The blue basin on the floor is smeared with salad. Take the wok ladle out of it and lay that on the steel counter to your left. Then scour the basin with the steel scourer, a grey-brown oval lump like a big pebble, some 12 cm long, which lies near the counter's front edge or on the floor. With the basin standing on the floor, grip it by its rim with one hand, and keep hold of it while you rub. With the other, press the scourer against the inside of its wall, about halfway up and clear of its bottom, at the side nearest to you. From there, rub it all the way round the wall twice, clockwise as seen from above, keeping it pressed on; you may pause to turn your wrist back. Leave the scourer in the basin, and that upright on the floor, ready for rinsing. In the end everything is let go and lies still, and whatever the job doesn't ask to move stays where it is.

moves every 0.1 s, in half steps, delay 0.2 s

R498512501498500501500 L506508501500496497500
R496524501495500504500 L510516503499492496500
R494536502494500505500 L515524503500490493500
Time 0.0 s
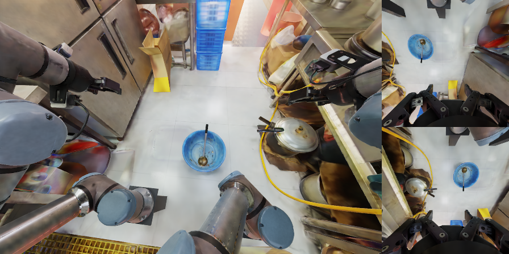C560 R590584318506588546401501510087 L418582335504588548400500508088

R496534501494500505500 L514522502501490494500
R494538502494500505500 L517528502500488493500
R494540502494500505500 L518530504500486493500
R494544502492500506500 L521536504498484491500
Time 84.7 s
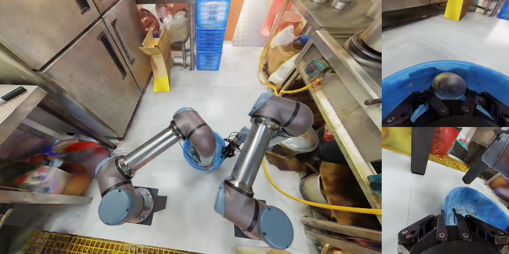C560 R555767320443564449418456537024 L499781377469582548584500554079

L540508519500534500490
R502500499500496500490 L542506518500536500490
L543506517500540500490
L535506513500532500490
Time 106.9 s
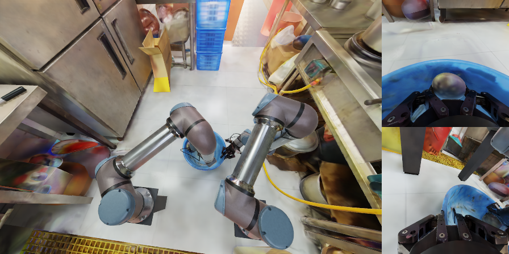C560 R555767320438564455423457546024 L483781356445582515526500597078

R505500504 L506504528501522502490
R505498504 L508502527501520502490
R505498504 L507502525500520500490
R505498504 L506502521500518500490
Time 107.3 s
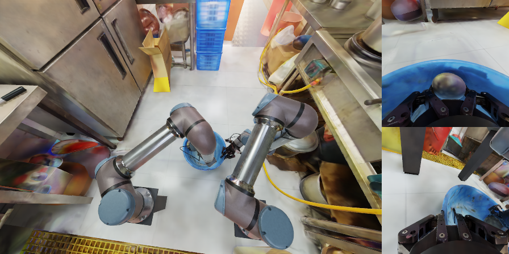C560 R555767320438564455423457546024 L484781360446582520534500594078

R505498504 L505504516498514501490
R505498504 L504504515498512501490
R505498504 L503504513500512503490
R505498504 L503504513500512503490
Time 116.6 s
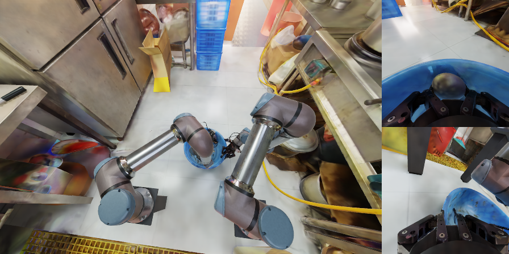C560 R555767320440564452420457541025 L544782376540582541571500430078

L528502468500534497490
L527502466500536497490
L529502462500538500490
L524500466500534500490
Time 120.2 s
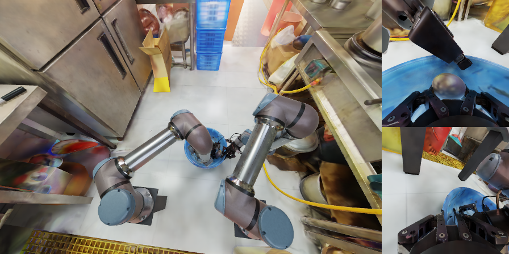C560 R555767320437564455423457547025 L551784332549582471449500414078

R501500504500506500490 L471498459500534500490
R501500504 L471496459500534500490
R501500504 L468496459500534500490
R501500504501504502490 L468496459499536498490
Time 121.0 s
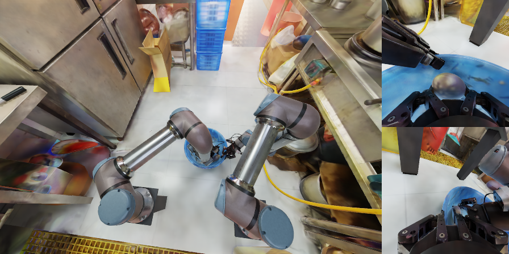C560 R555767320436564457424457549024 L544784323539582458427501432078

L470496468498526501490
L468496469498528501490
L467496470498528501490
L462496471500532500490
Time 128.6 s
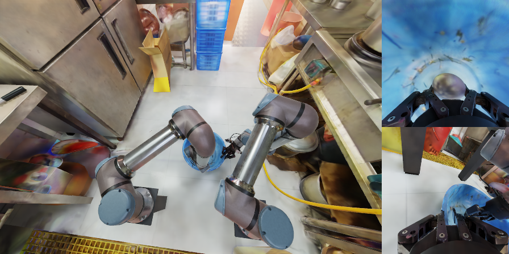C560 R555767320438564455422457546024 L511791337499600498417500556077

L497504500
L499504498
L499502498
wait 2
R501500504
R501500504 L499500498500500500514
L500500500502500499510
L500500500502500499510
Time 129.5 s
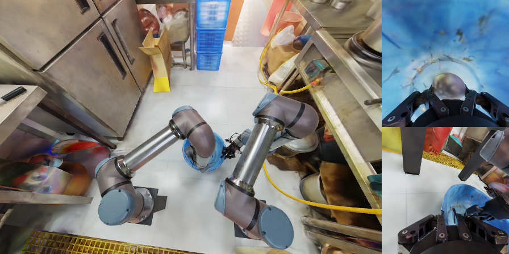C560 R555767320438564455422457546024 L511791337499600498417500556077

L500500500500500500510
R502500503 L500500500500500500506
hold
hold
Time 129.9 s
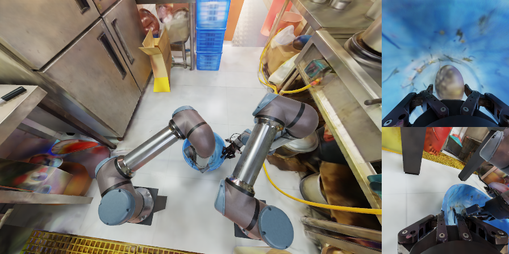C560 R555767320438564455422457546024 L511791337500600498417500556087

hold
hold
hold
hold
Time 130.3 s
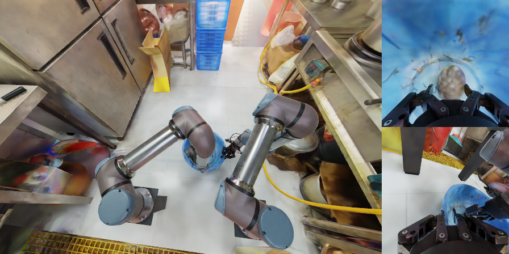C560 R555767320438564455422457546024 L511791337499600498417500556087

hold
L497506492
L492514486502500499500
L492514486
L486520478
L483524475
L486520478
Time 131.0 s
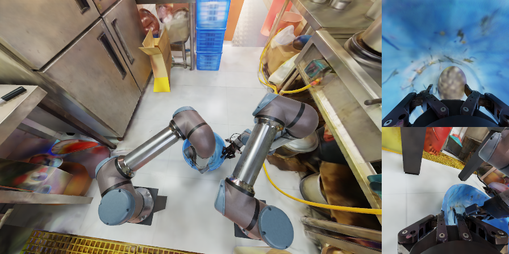C560 R555767320438564455422457546024 L511793336500600499417501556087

L483520475
L480518470
L482514473
L480510470498500501500
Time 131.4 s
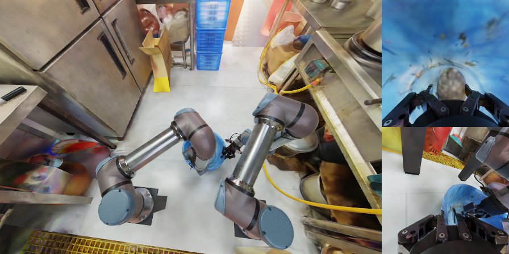C560 R555767320438564455422457546024 L509795333500600499417501556087

L477506467497500502500
L480504470
L477502467494500505500
L475502464494500505500
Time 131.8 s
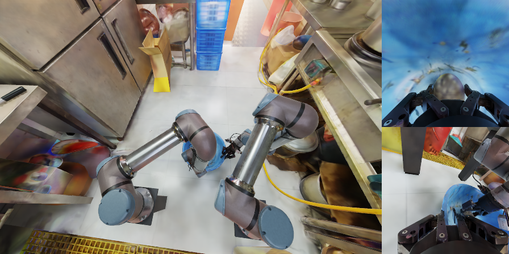C560 R555767320438564455422457546024 L507796330499600498417501556087

L477502467494500505500
L476500466494500505500
L475500464494500505500
L478498469494500505500
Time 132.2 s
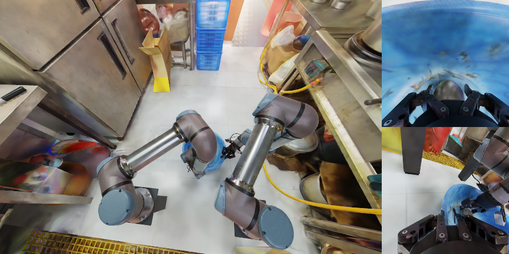C560 R555767320438564455422457546024 L504796326498600496417500556087

R501500504500500500538 L477498467494500505500
R501500504500500500538 L477498467494500505500
R501500504500500500538 L481498472495500504500
R511490511500500500538 L486478478
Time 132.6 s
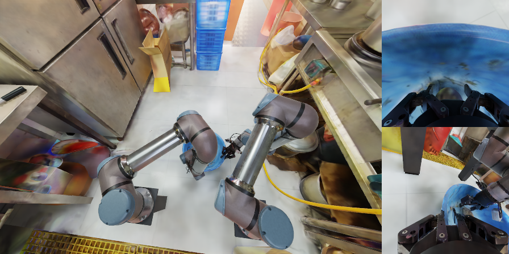C560 R555767320438564455422457546024 L501796321495600493417500556087

R521478517500500500536 L490456487
R536460528500500500519 L500418500
R552442538 L507388510
R559422543 L517366525
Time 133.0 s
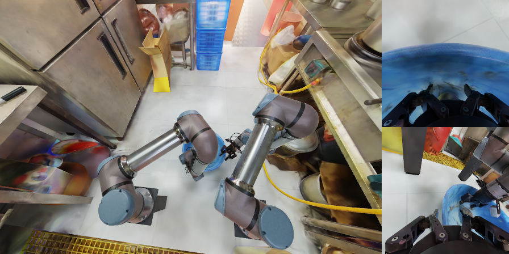C560 R556766321438564455422457546062 L499793319494599492417500556087

R561406544 L524352537
R555388538 L528344546
R546378533 L532340551
R535368526 L533338556
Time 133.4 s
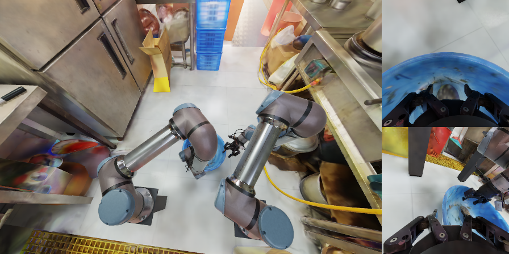C560 R563757326438564455422457546062 L502777322494599491417500556087

R527362519 L534336557
R520360513 L534336557
R516360511 L534336557
R515364509 L532342554
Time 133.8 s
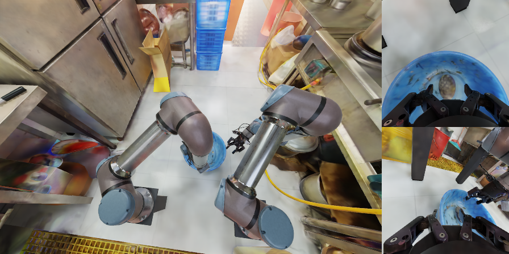C560 R567741329438564455422457546062 L506758329494599491417500556087

R513368507 L532348554
R509402505 L523386540
R507434502 L515424526
R503462500 L508456517
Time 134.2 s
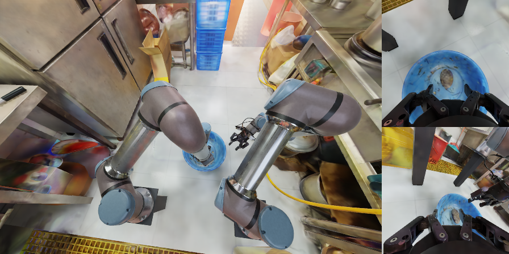C560 R569725330438564455422457546062 L510740335494599491417500556087

R503480500 L505478509
R500490500 L502488506
R500496500 L501494504
L500496503
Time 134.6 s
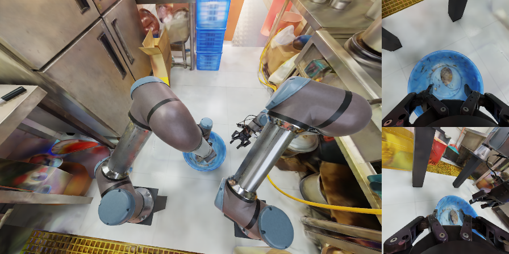C560 R569720330438564455422457546062 L511735337494599491417500556087

hold
hold
hold
hold
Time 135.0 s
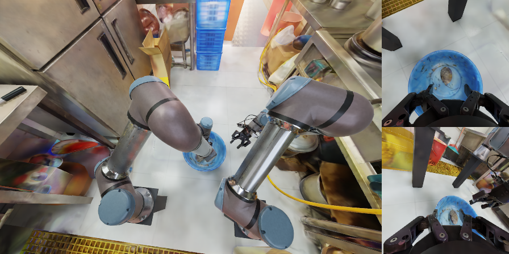C560 R569720330438564455422457546062 L511734337494599492417500556087

hold
hold
hold
hold
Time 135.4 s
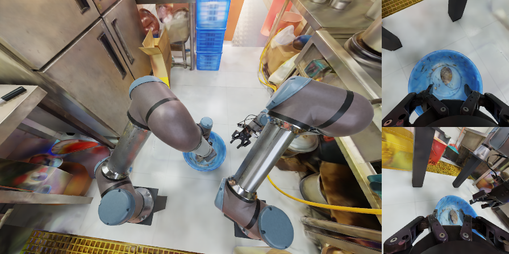C560 R569720331438564455422457546062 L511734337494599492417500556087

hold
hold
hold
hold
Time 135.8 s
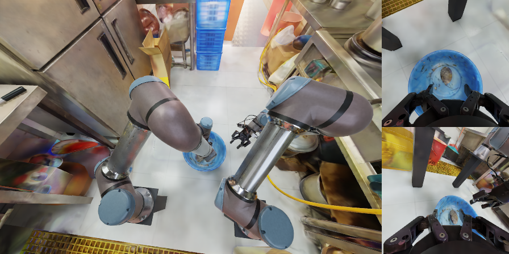C560 R569721330438564455422457546062 L511734337494599492417500556087

hold
hold
hold
hold
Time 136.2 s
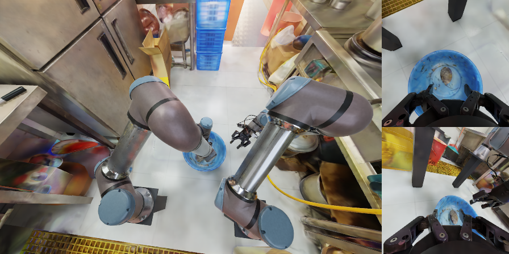C560 R569721330438564455422457546062 L511734337494599492417500556087

done
